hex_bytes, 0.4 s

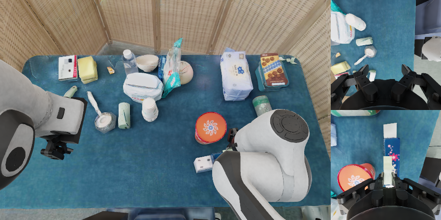R 235 672 112, 0 100 1, 17 1 -99, 18. L -244 517 135, -1 100 4, -8 4 -100, 85. Camera 830, 1 93 37, 100 -1 0

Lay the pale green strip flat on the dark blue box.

87181D80A80780A7FEFFF800800800800800800005
